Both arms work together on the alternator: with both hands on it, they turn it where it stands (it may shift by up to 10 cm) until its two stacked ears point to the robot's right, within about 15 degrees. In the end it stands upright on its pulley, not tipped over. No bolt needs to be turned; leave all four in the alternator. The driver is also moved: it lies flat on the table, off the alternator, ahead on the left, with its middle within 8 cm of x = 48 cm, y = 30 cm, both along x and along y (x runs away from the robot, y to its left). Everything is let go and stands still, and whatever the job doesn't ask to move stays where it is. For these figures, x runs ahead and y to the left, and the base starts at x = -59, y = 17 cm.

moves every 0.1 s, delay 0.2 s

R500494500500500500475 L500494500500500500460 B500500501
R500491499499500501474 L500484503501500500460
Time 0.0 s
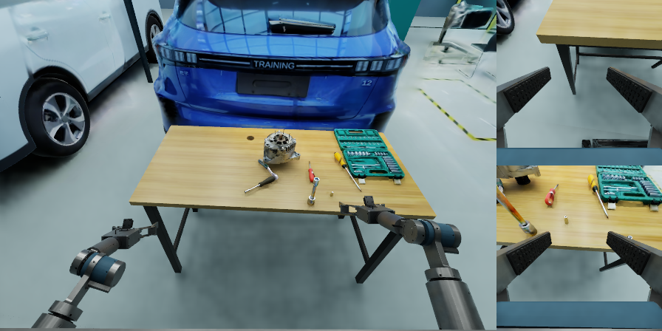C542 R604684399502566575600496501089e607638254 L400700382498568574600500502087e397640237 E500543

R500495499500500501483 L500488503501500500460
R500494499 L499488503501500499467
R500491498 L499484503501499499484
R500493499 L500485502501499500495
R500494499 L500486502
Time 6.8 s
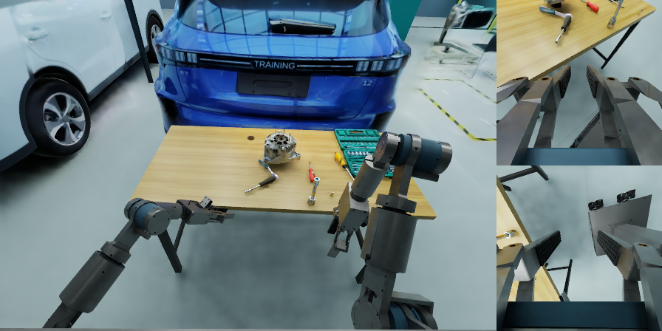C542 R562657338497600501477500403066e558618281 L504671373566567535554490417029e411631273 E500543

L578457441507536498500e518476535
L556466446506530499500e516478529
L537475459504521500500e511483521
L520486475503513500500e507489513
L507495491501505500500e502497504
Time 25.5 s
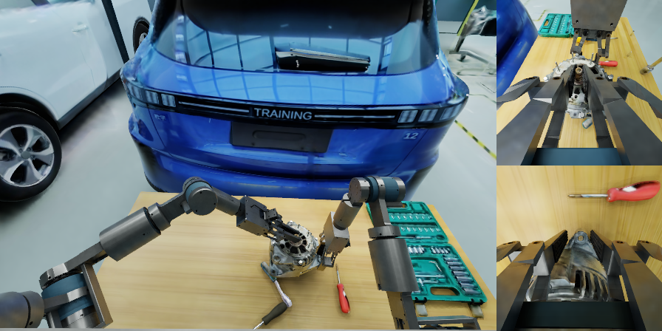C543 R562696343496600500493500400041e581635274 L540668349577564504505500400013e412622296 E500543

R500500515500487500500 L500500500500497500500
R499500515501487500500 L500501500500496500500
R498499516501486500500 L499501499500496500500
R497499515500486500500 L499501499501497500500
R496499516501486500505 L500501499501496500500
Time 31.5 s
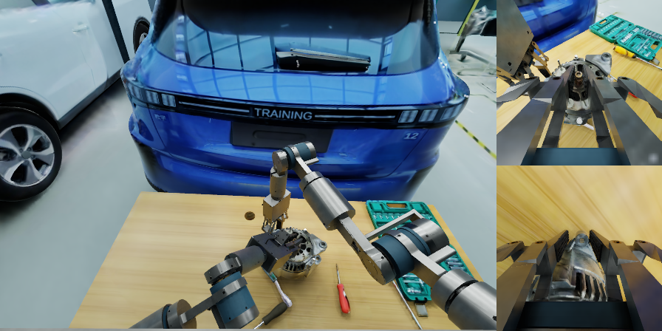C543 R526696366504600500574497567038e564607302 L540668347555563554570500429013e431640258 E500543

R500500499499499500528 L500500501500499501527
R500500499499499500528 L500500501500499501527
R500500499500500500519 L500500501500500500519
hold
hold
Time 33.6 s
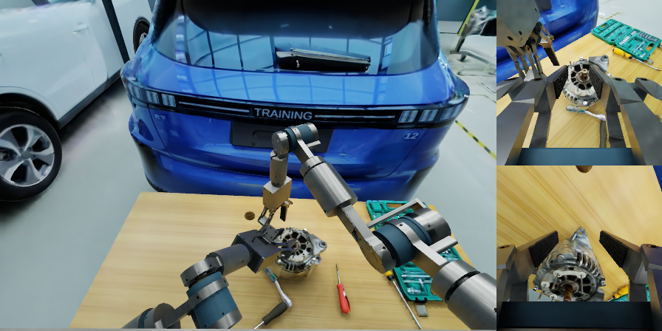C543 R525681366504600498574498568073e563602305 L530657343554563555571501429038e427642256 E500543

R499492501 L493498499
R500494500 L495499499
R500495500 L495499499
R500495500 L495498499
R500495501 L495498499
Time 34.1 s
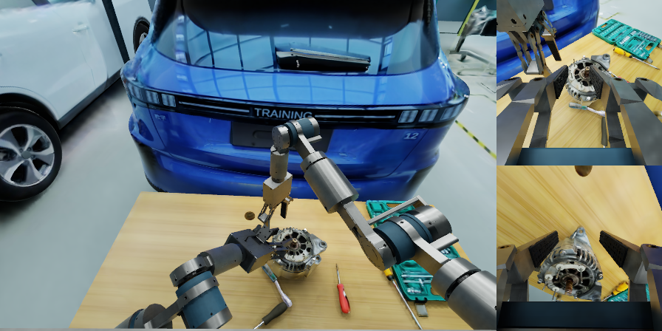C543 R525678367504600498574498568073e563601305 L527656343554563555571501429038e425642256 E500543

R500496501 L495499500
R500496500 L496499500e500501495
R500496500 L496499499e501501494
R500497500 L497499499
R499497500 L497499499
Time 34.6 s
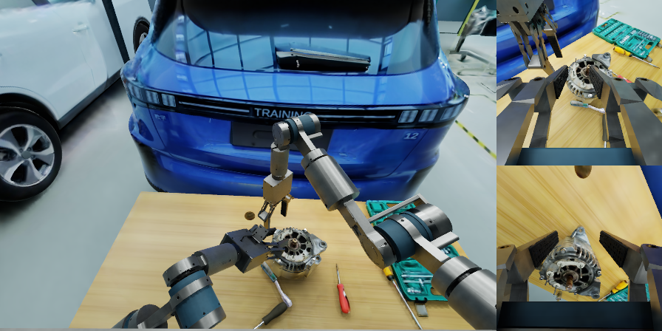C543 R525675367504600498574498568073e563600306 L525655342555563555570501429038e424643255 E500543

R499496500 L496499499
R500496501 L496499500
R500497501 L497499500
R500497500 L497499499
R500496500 L496499499
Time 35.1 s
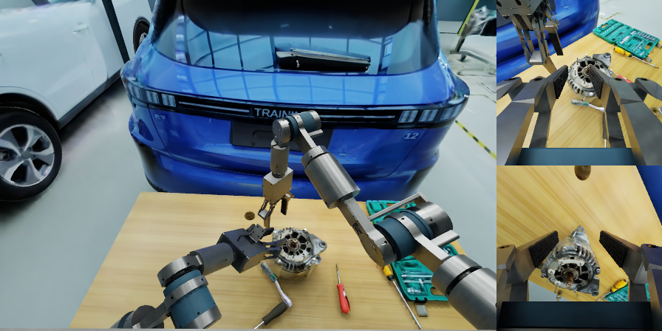C543 R525673367504600498574498568073e563599306 L523654342554563555571501429038e424643254 E500543

R500496500e495499498 L496499500
R500497500e495500498 L497500500
hold
hold
hold
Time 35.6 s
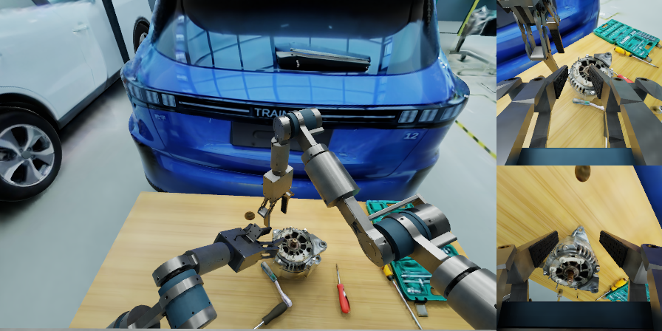C543 R525672367504600498574498567073e562599306 L522654342554563555571501429038e423643254 E500543

hold
R499494500
R500488500
R500486501
R500487501
R500486500
R500486500
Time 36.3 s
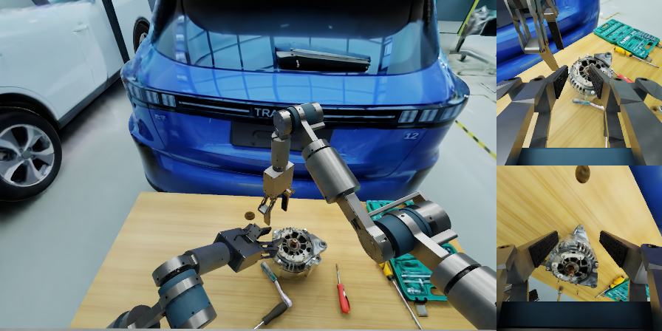C543 R525667367504600498574498567073e562597307 L522654342554563555571501429038e423643254 E500543

R500492500
R500498500
hold
hold
B497495500
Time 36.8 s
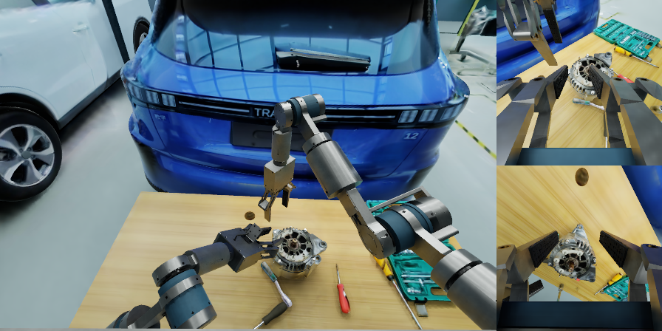C543 R525663367504600498574498568073e562595307 L522654342554563555571501429038e424643254 E500543

B494491500
B491488500
B488486500
B487485500
B487485500
B487485500
B486485500
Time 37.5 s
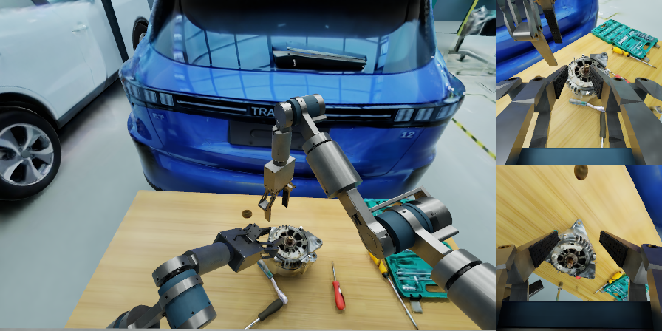C543 R523666361504600498573498568073e560599302 L520658336554563555571501430038e422646247 E500543

B490489500
B493493500
B496496500
hold
hold
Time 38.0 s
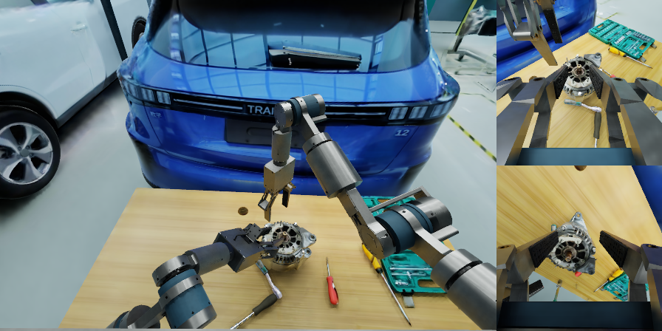C543 R528659368504600498574498567073e564592309 L525650343555563555570501429038e426639256 E500543

hold
L499504495499500502500e502500499
L498513483495502506500e508498501
L496522470491505510500e513496504
L493523463489506512500e516495506
L491519466490506512500e515495506
L493511477494504508500e511496504
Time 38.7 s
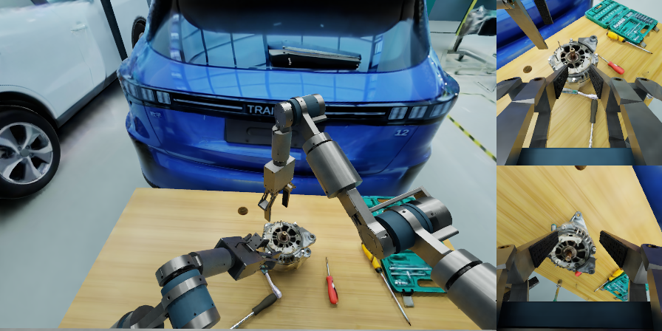C543 R528659368504600498574498567073e564592309 L521659330547578542565502424038e429638257 E500543

L498503491498502503500e504499501
hold
hold
hold
hold
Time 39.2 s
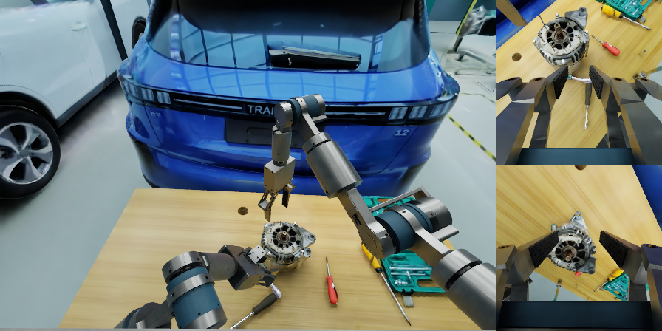C543 R528659368504600498574498567073e564592309 L520661326544582537563502422038e433637258 E500543

L501508497498500501500e501500500
L503528491495503506500e503499503
L503549483492505511500e505497506
L499558478490506513500e505497507
L496552478489505512500e505497507
L496533485493503508500e504497505
L499512494498501502500e501499501
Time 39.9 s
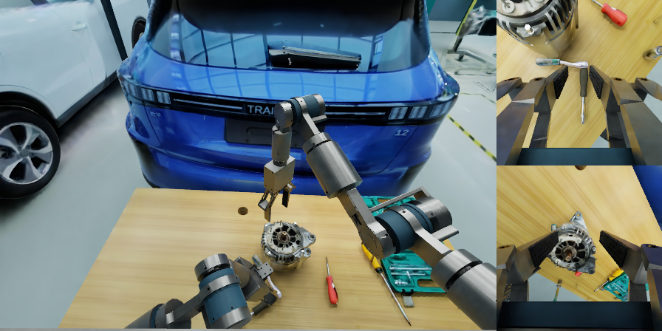C543 R528659368504600498574498567073e564592309 L520686316529594520555501417038e434636260 E500543

L500503499
hold
hold
hold
L503503501500500500516
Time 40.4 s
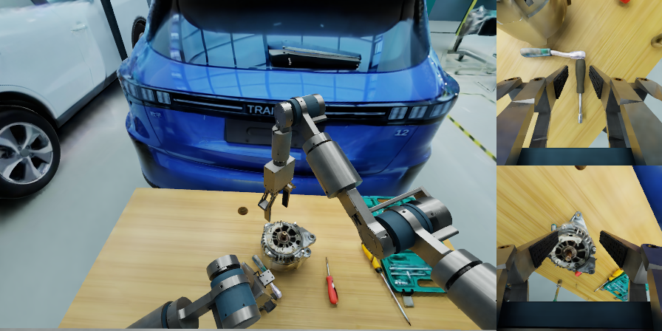C543 R528659368504600498574498567073e564592309 L519688316528594519555501416038e435636261 E500543

L505507501499500501516
L504507501499500501511
L504506501
L503507501
L502506501
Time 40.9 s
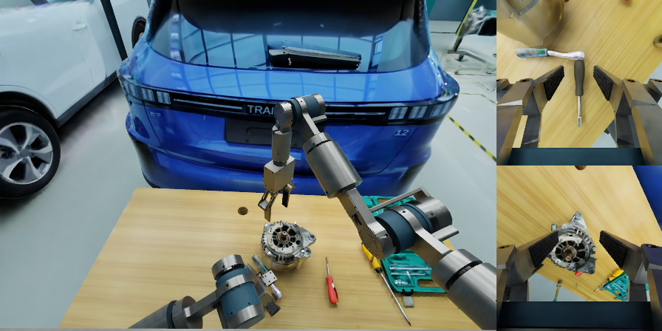C543 R528659368504600498574498567073e564592309 L521691316527594518555500416054e436635261 E500543

L501506500
L501506500
L501504500
L501504500
L500504501
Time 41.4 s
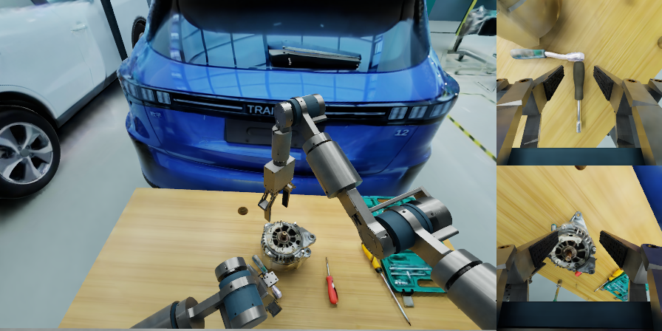C543 R528659368504600498574498567073e564592309 L522693316528594518555500416054e436635261 E500543

L500504500
L500504500
L500504500
L500504500
L500504500
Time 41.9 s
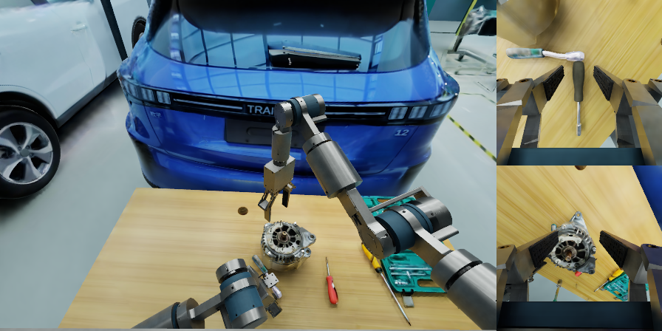C543 R528659368504600498574498567073e564592309 L522695316528594518555500416054e435635261 E500543

L500504500
L500504500
L500504500
L500504500
L500504500
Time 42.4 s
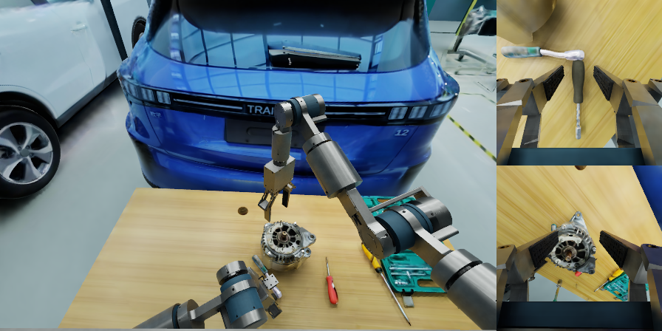C543 R528659368504600498574498567073e564592309 L523697316528594518555500416054e435636261 E500543

L500503500
hold
hold
hold
hold
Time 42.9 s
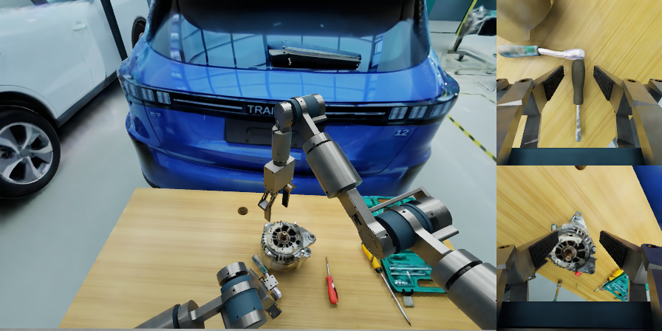C543 R528659368504600498574498567073e564592309 L523698316528594518555500416054e435636260 E500543

L499501500500500500487
L498501500501499499487
L499501500501499499460
L500501500500500500460
L500500500500500500473
L499500500500500500477
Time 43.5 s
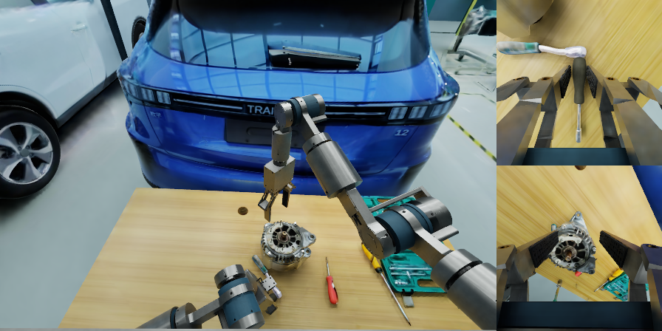C543 R528659368504600498574498567073e564592309 L522699316528594519556500417025e433636260 E500543

L500500500500500500477
L500500500500500500477
L498498500
L497496500
L496497500
L495499500
L494499500
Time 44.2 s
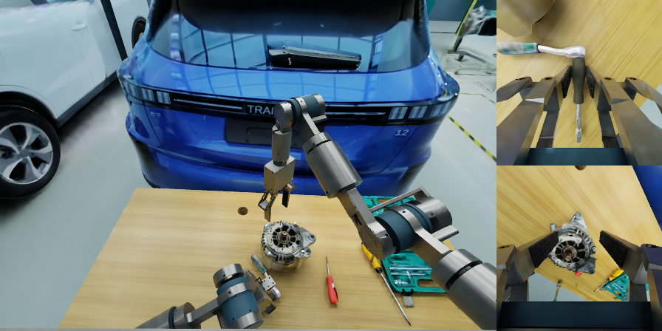C543 R528659368504600498574498567073e564592309 L521698316528594519556500417025e433637260 E500543

L495499500
L496499500
L496499500
L497500500
L497500500e502501495
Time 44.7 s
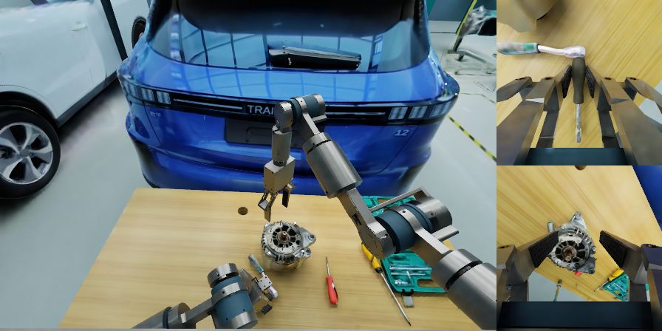C543 R528659368504600498574498567073e564592309 L518698316528594519556500417025e431637259 E500543

L497499500e501501495
L497499500
L496499500
L496500500
L496500500
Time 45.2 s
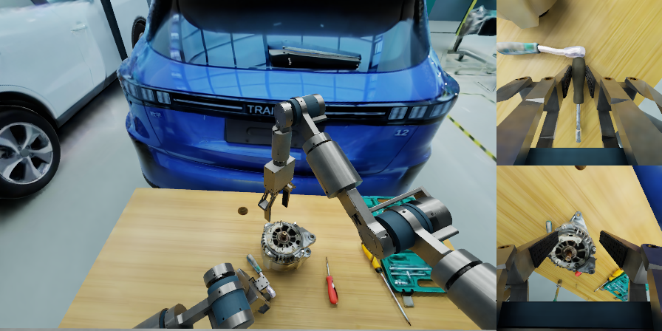C543 R528659368504600498574498567073e564592309 L516697316528594519556500417025e431638258 E500543

L497499500
L497499500
L497500500
hold
hold
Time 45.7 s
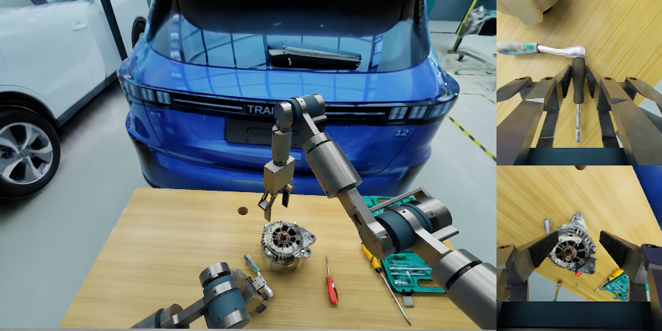C543 R528659368504600498574498567073e564592309 L514697316528594519556500417025e429638258 E500543

hold
hold
L490488516e498497513
L471465543e494491535
L469459547e494489539
L485478524e498493521
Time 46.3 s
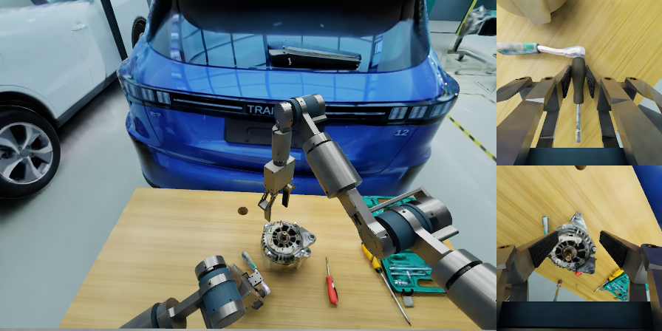C543 R528659368504600498574498567073e564592309 L507689326528594518556500417025e428637262 E500543

L498495505
hold
hold
hold
L494505509500501501490e498498506
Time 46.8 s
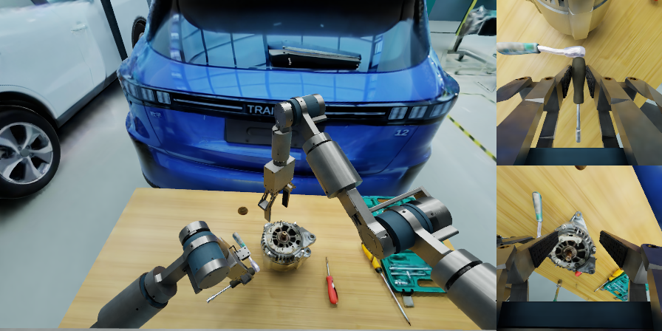C543 R528659368504600498574498567073e564592309 L505686330528594518555500417025e425634272 E500543

L480515532500502503490e491494518
L462522559500502504490e483489531
L450521574e478484538
L447513578499499499490e477481538
L454502570500497496490e480481533
L470498544501497497490e487488519
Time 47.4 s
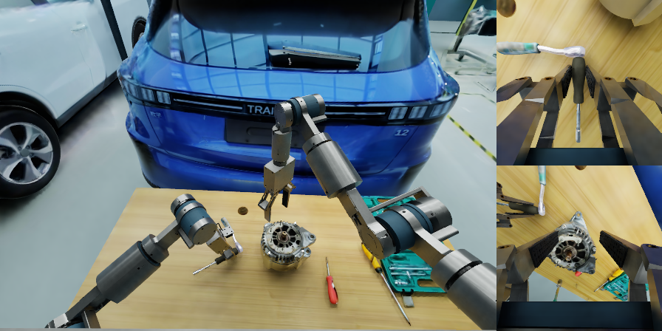C543 R528659368504600498574498567073e564592309 L482695363526595517554501416025e419629282 E500543

L488499517e495495507
L498500503
hold
hold
hold
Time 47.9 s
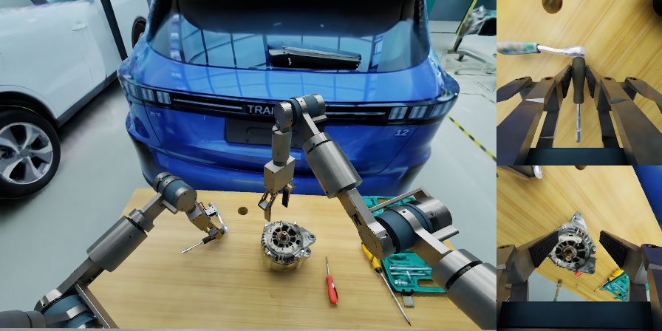C543 R528659368504600498574498567073e564592309 L477695371527594518555500417025e414626289 E500543

L501501500
L501503500
L500504500
L500504500e490497505
L500504500499500499490e488496506
L499504500
L500504500
L500502500
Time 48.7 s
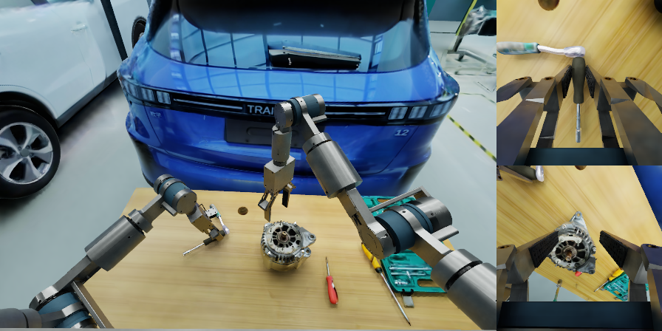C543 R528659368504600498574498567073e564592309 L478697371528594517555499416025e412625290 E500543

L500502500
L500503500e493497504
L500504500e492497505
L499504501
L500503501
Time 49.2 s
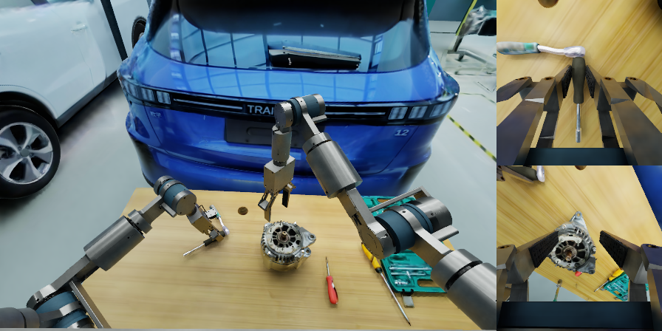C543 R528659368504600498574498567073e564592309 L477698370528594517555499417025e410625290 E500543

hold
hold
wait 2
L500500500500500500531
L499500500500500500531
L500500500500500500527
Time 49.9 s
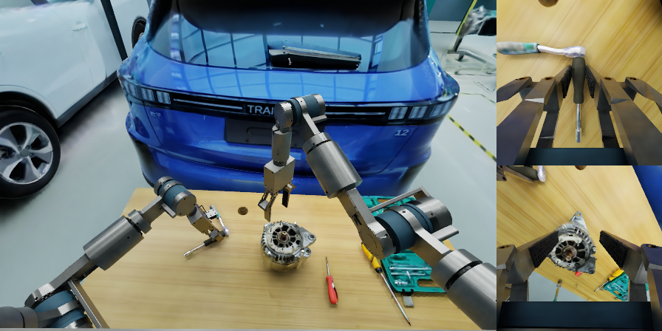C543 R528659368504600498574498567073e564592309 L478699371529594518555499417036e410624291 E500543

L500501500500500500509
hold
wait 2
L499494499
L499488499
L499486499
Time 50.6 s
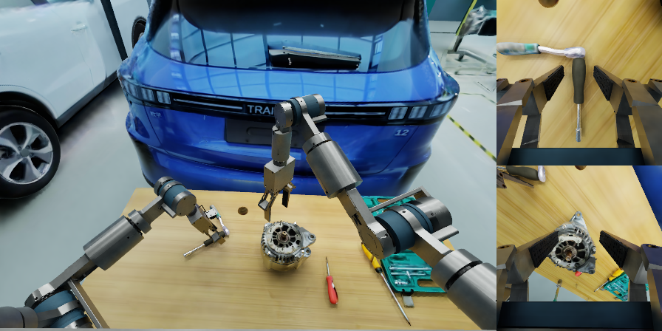C543 R528659368504600498574498567073e564592309 L477698371529594518555499416054e409624291 E500543

L498486499
L498487499
L499487499500500501512
L499486499500500501512
L499486500501500500508e493495506
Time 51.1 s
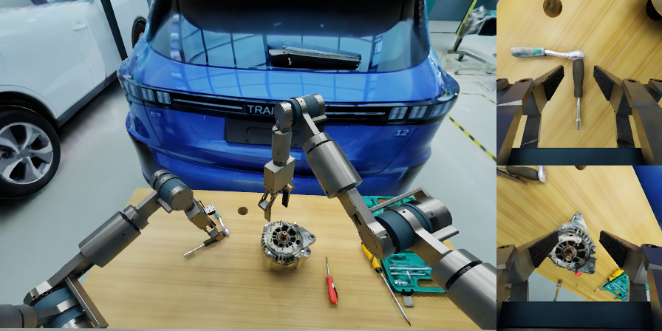C543 R528659368504600498574498567073e564592309 L476690370528594518555499417061e408623292 E500543

L499486500e493495506
L498487500
L500489500
L500494500
hold
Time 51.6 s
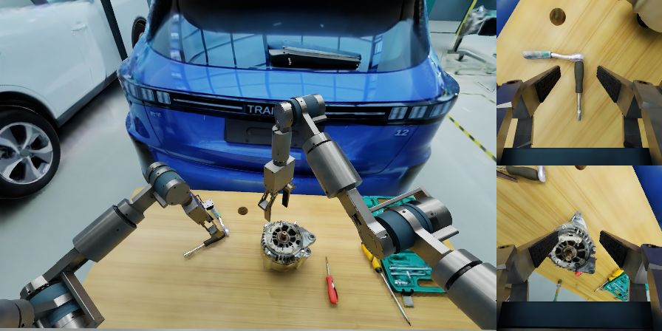C543 R528659368504600498574498567073e564592309 L476683370528594519555500416065e407622294 E500543

hold
hold
hold
hold
hold
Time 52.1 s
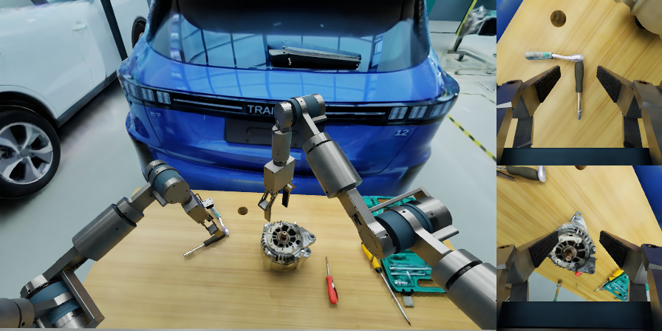C543 R528659368504600498574498567073e564592309 L476683370528594519555500416065e407621294 E500543

hold
hold
hold
hold
hold
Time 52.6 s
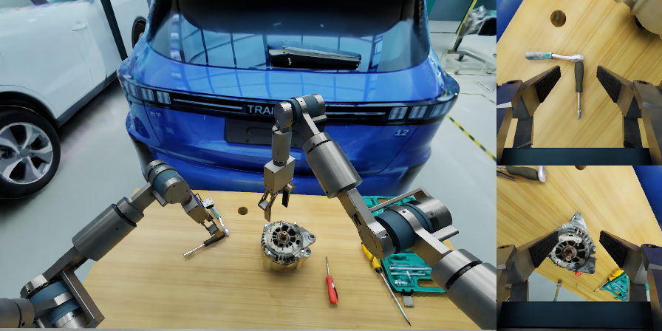C543 R528659368504600498574498567073e564592309 L476683370528594519555500416065e407621294 E500543

hold
hold
hold
hold
hold
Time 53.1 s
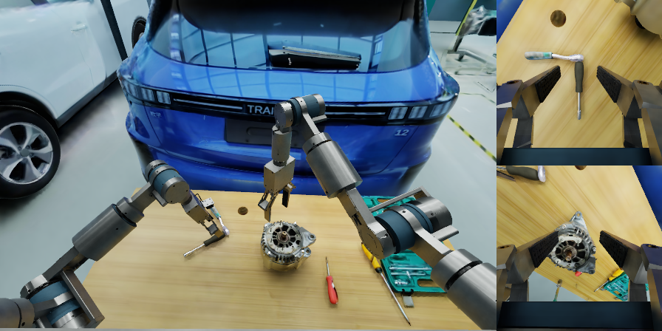C543 R528659368504600498574498567073e564592309 L476683370528594519555500416065e407621294 E500543

done
